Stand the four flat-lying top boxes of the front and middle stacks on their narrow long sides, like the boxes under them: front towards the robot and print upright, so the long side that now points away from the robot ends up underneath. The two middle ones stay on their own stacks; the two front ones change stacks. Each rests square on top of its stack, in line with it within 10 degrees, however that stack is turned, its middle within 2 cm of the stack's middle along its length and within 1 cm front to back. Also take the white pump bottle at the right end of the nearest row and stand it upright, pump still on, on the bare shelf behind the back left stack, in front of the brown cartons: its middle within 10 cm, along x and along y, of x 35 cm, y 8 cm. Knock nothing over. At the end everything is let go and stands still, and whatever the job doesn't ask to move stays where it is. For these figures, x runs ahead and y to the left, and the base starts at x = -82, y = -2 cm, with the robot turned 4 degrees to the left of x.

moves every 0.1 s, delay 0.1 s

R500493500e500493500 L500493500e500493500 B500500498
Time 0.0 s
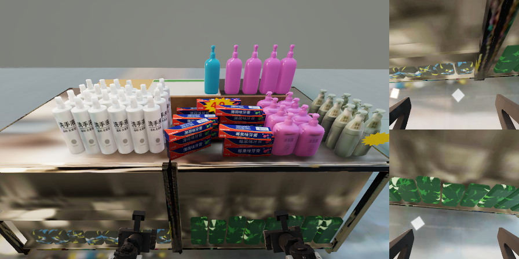C531 R582688364505563578599487505089e579654213 L444687363494563577599510499089e453654212 E500531

R502487500e500486500 L499485500e500486500
R502481500e500480500 L499478501e500480500
R500479500e500478500 L499476501e500478501
R500479500e500478500 L499475501e500478500
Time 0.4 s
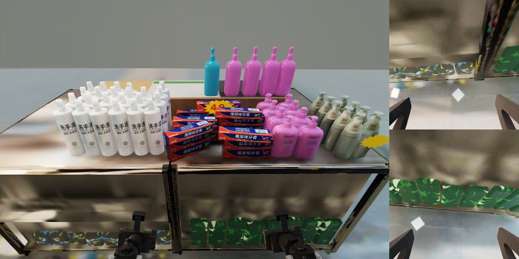C532 R584691362505563578599487505089e581658211 L446691361494563577599510499089e455658210 E500531

R501479500e500477500 L499476500e500477500
R501478500e500477500 L499475501e500477500
R501478500e500477500 L499475501e500477501
R501478500e500477500 L499476500e500477500
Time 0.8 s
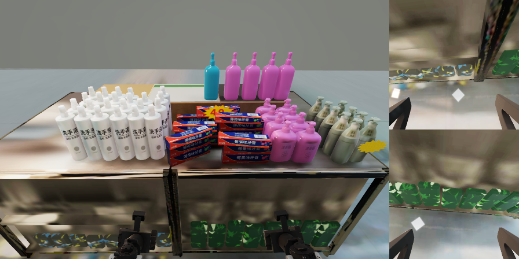C532 R582691363505563578599487504089e579657212 L445690363495563577599510498089e453657212 E500531

R501479500e500477500 L499476500e500477500
R501479500e501477500 L499476501e500478501
R500478500e500478500 L499476501e500478500
R500478500e500478500 L499476501e500478500
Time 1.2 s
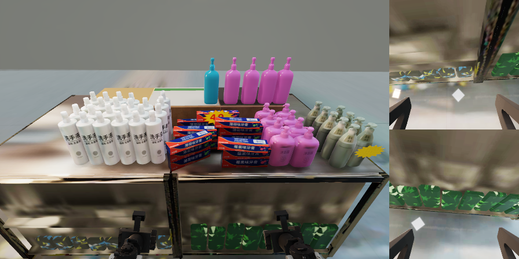C532 R583692364503563578599487506089e583658213 L446691361493563577599510501089e457658211 E500531

R500478500e500477500 L499476500e500477500
R501478500e500477500 L499476500e500477500
R501478500e500477500 L499475501e500477500
R500478500e500477500 L499476500e500477500
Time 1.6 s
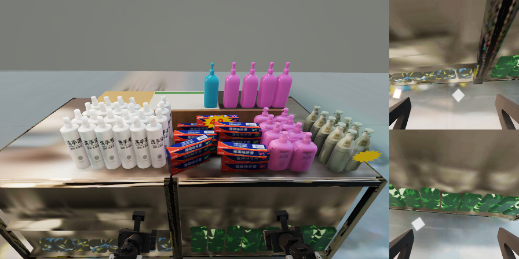C532 R581690366504563578599487506089e580657215 L444690363493563577599510500089e454657212 E500531

R501478500e500477500 L499476501e500477500
R501478500e500477500 L499476501e500477501
R500478500e500477500 L499476500e500478500
R500478500e500478500 L499476500e500478500
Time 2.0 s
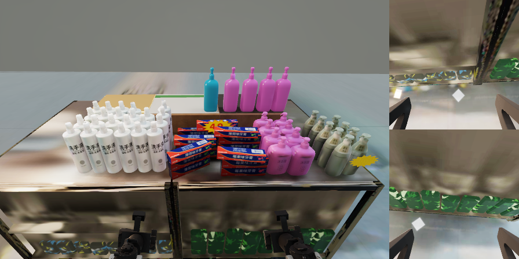C531 R583689364505563578599487505089e580656213 L446688364494563577599510499089e454656213 E500531

R501478500e501477500 L499476501e500478501
R501479500e500477500 L499476501e500477501
R501478500e500477500 L499475501e500477500
R500478500e500477500 L499476500e500477500
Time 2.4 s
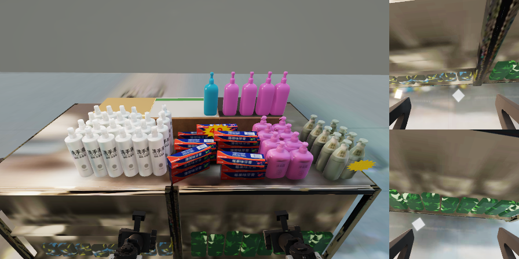C531 R581687362504563578599487505089e579654211 L444687361494563577599510499089e453654210 E500531

R500478500e500477500 L499476500e500477500
R500478500e500477500 L499476501e500477501
R501478500e500477500 L499476501e500477500
R501478500e500478500 L499476500e500478500
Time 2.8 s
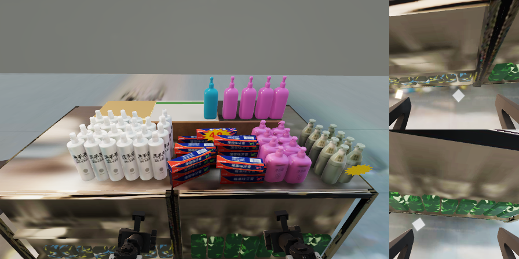C532 R579692365504563578599487505089e577659214 L442692364494563577599510499089e451659213 E500531

R500478500e500478500 L499476500e500478500
R500478500e500477500 L499476501e500478500
R500478500e500477500 L499476501e500477500
R500478500e500477500 L499476501e500477500
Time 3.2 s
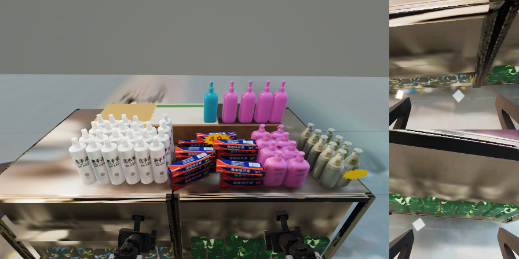C531 R582688364505563578599487505089e579655213 L444687364494563577599510499089e453655213 E500531

R501477500e500477500 L499476500e500477500
R501477500e500477500 L499476500e500477500
R500478500e500477500 L499476500e500477500
R500478500e500477500 L499476500e500477500
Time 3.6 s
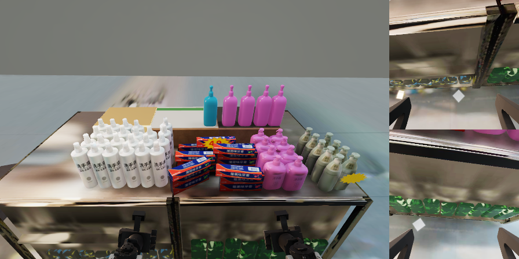C532 R584691364504563578599487505089e582658213 L447690362494563577599510500089e456658212 E500531

R500478500e500478500 L499477500e500478500
R500478500e500478500 L500477500e500478500
R500478500e500477500 L500477500e500477500
R500478500e500477500 L500477501e500477501
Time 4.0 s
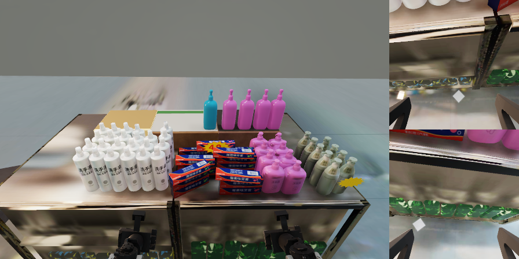C532 R586690364504563578599487506089e584657214 L449689363494563577599510500089e458657212 E500531

R500477500e500477500 L500477500e500477500
R500478500e500477500 L499477500e500477500
R500478500e500477500 L499477500e500477500
R500478499e500477500 L500477500e500477500
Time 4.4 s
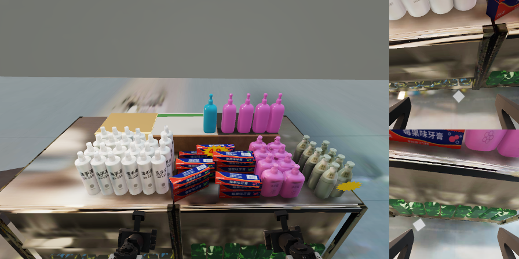C532 R580689362506563578599487504089e576656212 L443688363495563578599510498089e450656212 E500531

R500478500e500478500 L500477500e500478500
R500477500e500478500 L500477500e500478500
R500477500e500477500 L500477501e500477500
R500478500e500477500 L500477501e500477500
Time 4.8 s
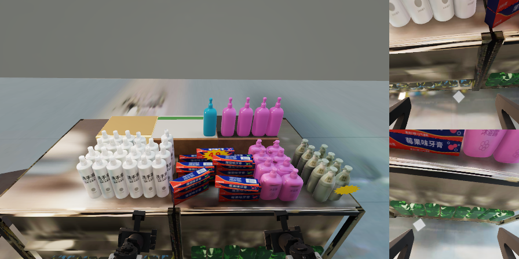C531 R582688364504563578599487505089e580655213 L445687363494563578599510499089e454655212 E500531

R500478500e500477500 L499477500e500477500
R500477500e500477500 L499478500e500477500
R500477500e500477500 L499478500e500477500
R500477500e500477500 L500477500e500477500
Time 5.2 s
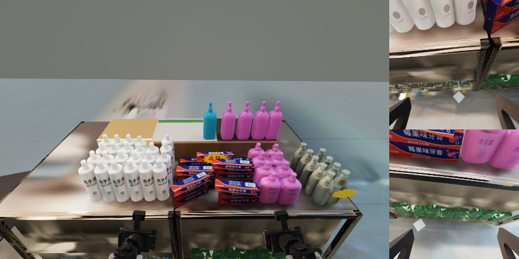C532 R582690367505563578599487505089e579657216 L445688366494563578599510499089e453657215 E500531

R500478500e500478500 L500478500e500478500
R500484500e500484500 L499484500e500484500
R500491500e500491500 L499491500e500491500
R500497500e500496500 L500496500e500496500
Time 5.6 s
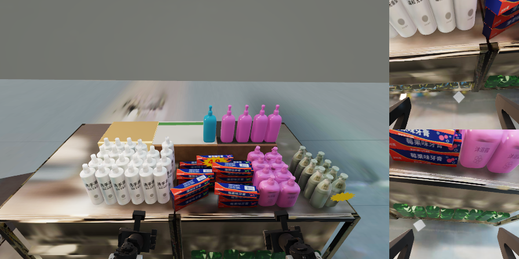C531 R582689365504563578599487505089e580656214 L445688364494563578599510499089e454656213 E500531

Re500497500 Le500497500
Re500498500 Le500498500
Re500498500 Le500498500
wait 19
R500498500
hold
hold
hold
hold
hold
R502494493502496495477 L512497499498505503474
R504488487504493491477 L523494498497510505474
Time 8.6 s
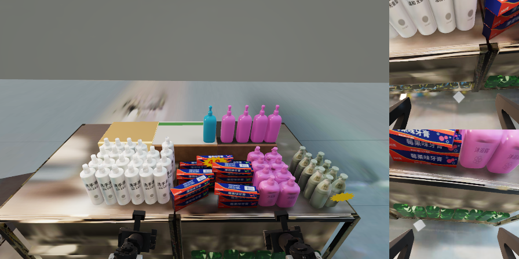C531 R582689365505562578599485506077e583656212 L446688363494564577599512498077e451656213 E500531

R509482477506489485489 L539490497495517508487
R512480470507486480500 L544486498494521512500
R514478467508484478500 L547483500494523513500
R513478467508484478500 L542481501494522513500
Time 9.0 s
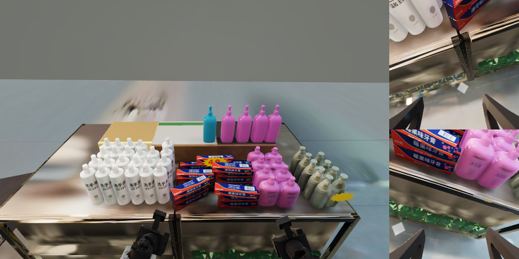C531 R584682357504553585592465518065e595653203 L464687361506571571594521471063e444655216 E500531

R512477467508483478500 L541481501494521513500
R510477467507483478500 L543481502495521512500
R510476466508483478500 L552481501494521511500
R509475466508483478500 L569485495491525511500e533500530
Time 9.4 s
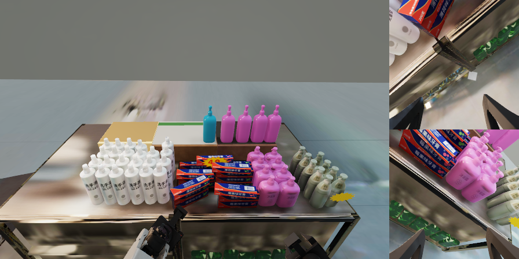C531 R589671344498541591570435531065e618641190 L480682361512579560574533442063e439653227 E500531

R509477465508483477500 L571484495491527513500e517494541
R509477465508483477500 L564478501492526513500e503487553
R510476466508483478500 L554477505494524513500
R509476466508482478500 L548479505494524513500
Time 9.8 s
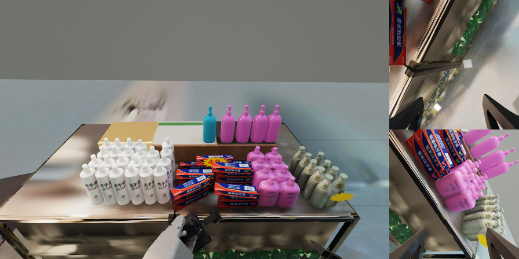C531 R592664333489532594544417534065e635628182 L505678357518587545548532418063e446652239 E500531

R507478466507482478500 L549482503494525515500e510479557
R506478465507482478500e542439487 L556481501493527515500e525478556
R505481468506484480500e533446488 L558485504494524512500e536481548
R503483470506486482500e525453488 L556491505494521509500e539483539
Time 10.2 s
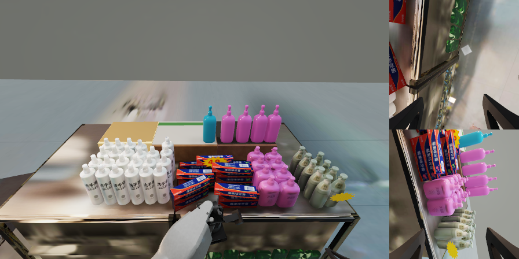C531 R596655323478526594515406529065e650610177 L521676357513594530516528405063e447646256 E500531

R500490479503490489500e513471490 L531502508498510505500
R498497487500495495500e503487492 L511510507
R498500495 L498513503
L497508500e505502494
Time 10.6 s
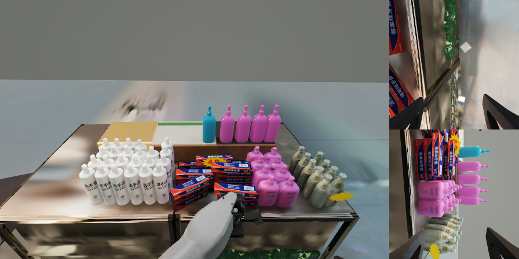C531 R597652317472525593500403526065e655600174 L533677359511596525501525403063e457643265 E500531

Le505501496
L502499499
L504499498
R500498500 L503499498
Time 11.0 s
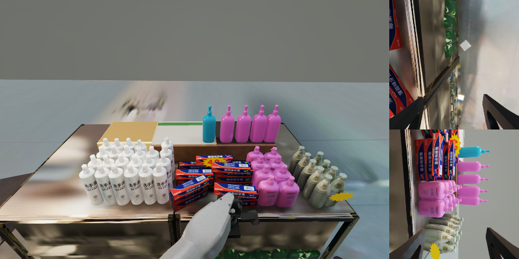C531 R596652317472525593500403526065e655600174 L532677360511596526502526403063e457644264 E500531

L502499498
L502499498
L502500498
L502500498
L502499498
L502499498
L502499498
L502499498
L502499498
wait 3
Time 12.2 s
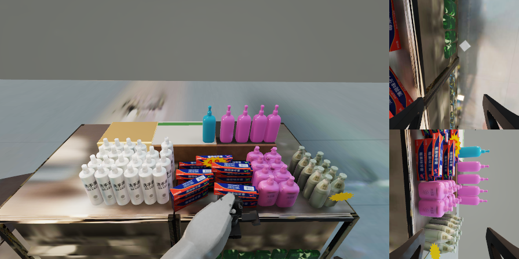C531 R596652317472525593500403526065e655600174 L532678360511596526502526403063e457644264 E500537

E499634
E499634
E500589
E500521
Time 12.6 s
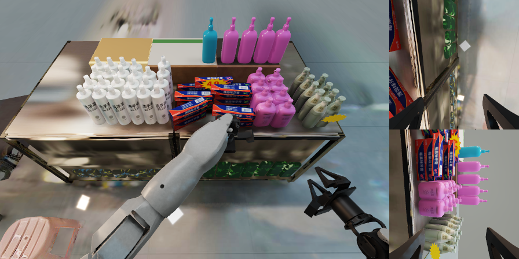C554 R597651309473525593500403526065e653599165 L533677352511596525501526403063e457643257 E500555

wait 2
B505500500
B510500500
B515499499
B518499499
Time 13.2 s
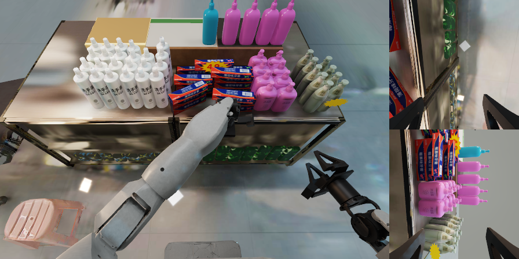C559 R595646311472525593500403526065e653595168 L531672354511596525501525403063e456638259 E500558

B520499499
B520499499
B520498499
B520498499
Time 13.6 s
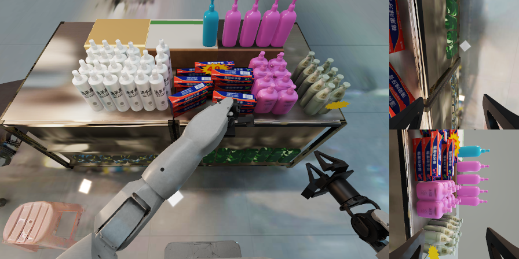C560 R590645313472525593500403526065e648593170 L525670356511596525501525403063e451636260 E500558

B520498499
B520498499
B520498499
B520498498
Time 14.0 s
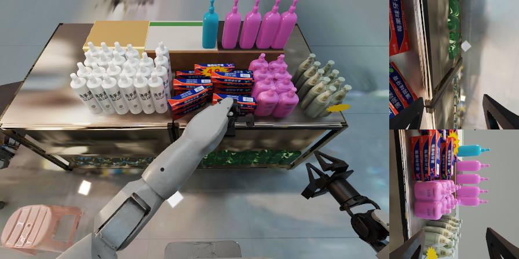C560 R600646311471525592499403526065e659594169 L535672353511596525502525403063e461638257 E500558

B520498498
B520497499
B520497499
B520497499
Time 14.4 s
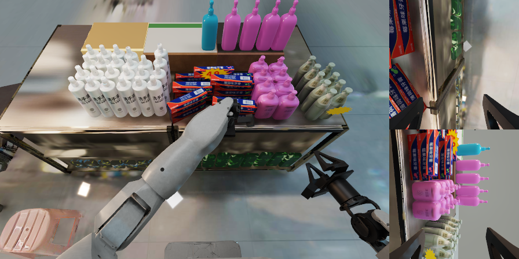C559 R596645314473525593500403526065e653594171 L532671357511596525501525403063e457637262 E500558

B520498499
B520498499
B520498498
B520498498
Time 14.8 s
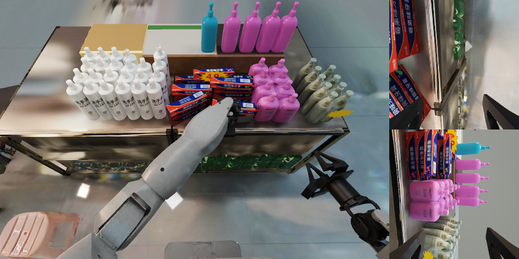C559 R599646312471525592499403526065e659594170 L534672354511596525502525403063e461638258 E500558

B520498498
B520498499
B520498499
B520497499
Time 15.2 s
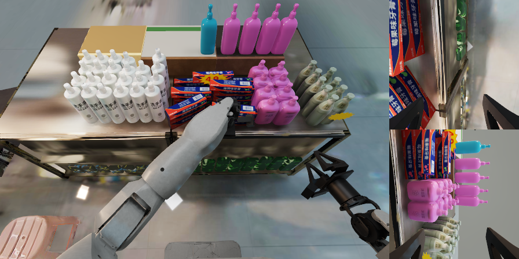C558 R598646317472525593500403526065e656595174 L533672359511596525501525403063e459638264 E500558

B520497499
B520497498
B520498499
B520498498
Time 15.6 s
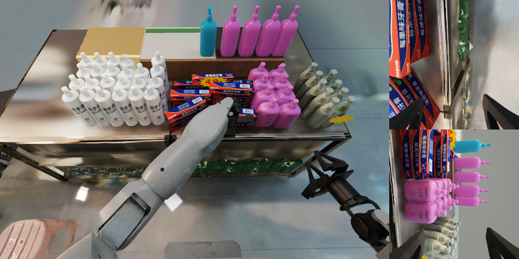C559 R598646318472525593500403526065e656594175 L533672360511596525501525403063e459638264 E500558

B520498498
B520498499
B520498499
B520498499
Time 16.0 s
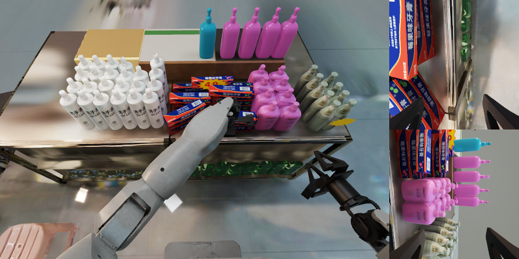C559 R598648312473525593500403526065e653596168 L534674356511596525500525403063e458640262 E500558

B520498499
B520497498
B520497498
B520497499
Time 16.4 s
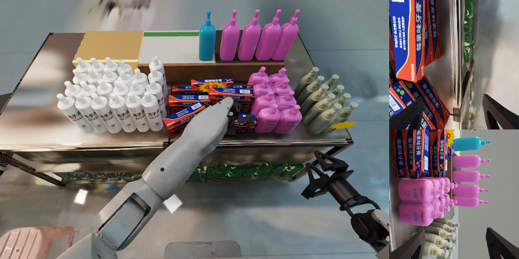C559 R598650312472525593500403526065e657598169 L534675354511596525502525403063e459641258 E500558

B520498499
B520498499
B520498499
B520498498
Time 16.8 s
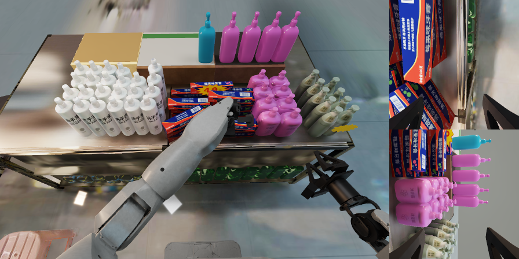C559 R596649313472525593500403526065e654598170 L532675356511596525501525403063e457641260 E500558

B520498498
B520498499
B520498499
B520498499
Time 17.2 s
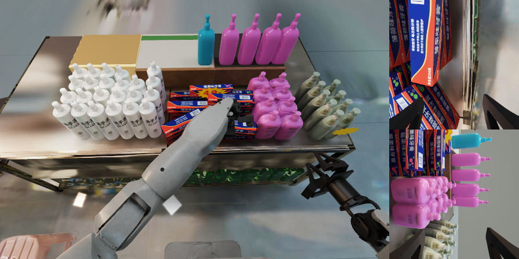C559 R597642314472525593500403526065e654590170 L533667357511596525501525403063e458633261 E500558

B520497499
B520497498
B520497498
B520498499
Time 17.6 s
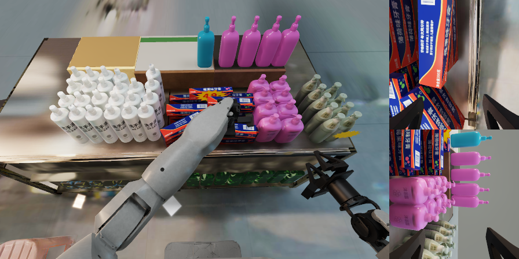C558 R595647313472525593500403526065e653595170 L531673356511596525501525403063e456639261 E500558

B520498499
B520498499
B520498498
B520498498
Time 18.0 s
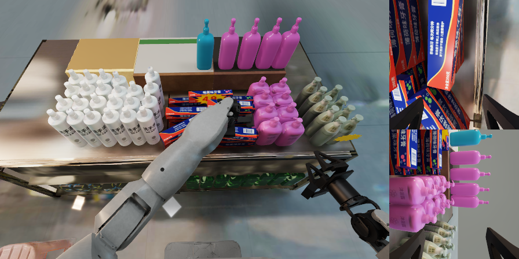C558 R596645314473525593500403526065e653593170 L532671357511596525500525403063e457637262 E500558

B520498499
B520498499
B521498499
B521498498
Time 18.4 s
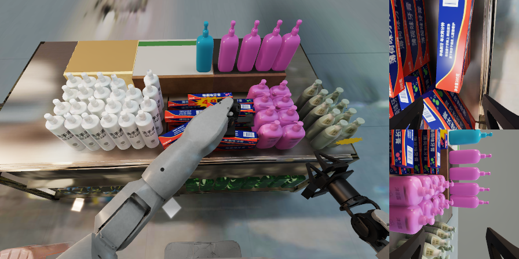C559 R592647313472525593500403526065e650596170 L528673356511596525501525403063e453639260 E500558

B521497498
B520497499
B520497499
B520498499
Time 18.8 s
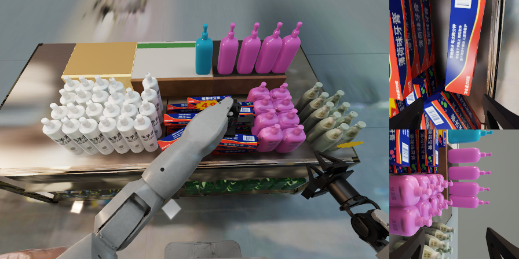C559 R599648313473525593500403526065e656597169 L536674356511596525500525403063e460640262 E500558

B520498499
B520498499
B520498498
B520498498
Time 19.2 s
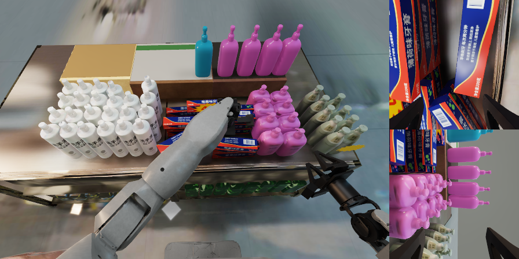C559 R599646311472525593500403526065e656595167 L535672354511596525501525403063e459638259 E500558

B520498498
B520498499
B520498499
B520497499
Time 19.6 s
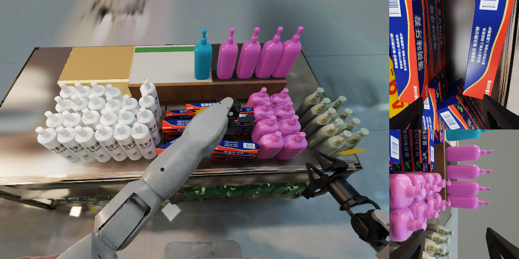C559 R596646313472525593500403526065e654594169 L532672356511596525501525403063e457638260 E500558

B520497499
B520497499
B520498499
B520498498
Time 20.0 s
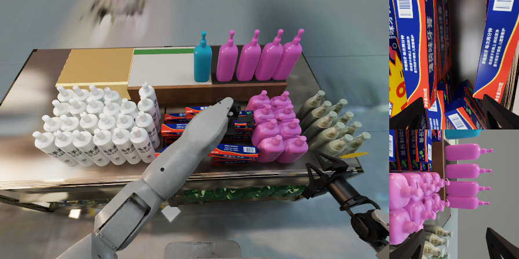C558 R593643318471525593499403526065e652592175 L529669361511596525502525403063e455635265 E500558

B520498498
B520498499
B520498499
B520498499
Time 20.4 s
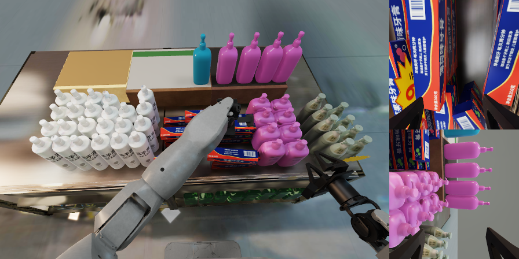C559 R595650317472525593500403526065e652598173 L531676360511596525501525403063e456642265 E500558

B520498499
B520498498
B520498498
B520498499
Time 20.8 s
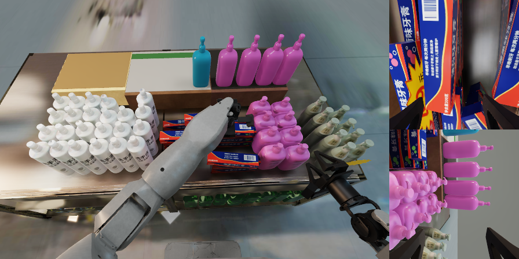C559 R600645312472525593500403526065e659593169 L536671355511596525501525403063e461637259 E500558

B520497499
B520497499
B515498499
B510498499
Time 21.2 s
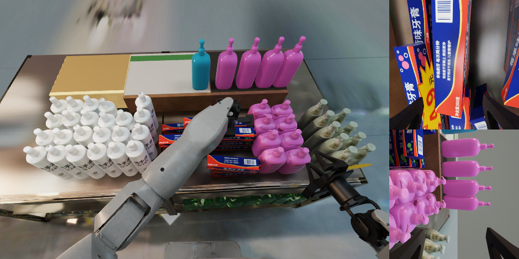C559 R596648311474525593500403526065e651596166 L532673355512596525500525403063e456639260 E500558

B506499499
hold
hold
hold
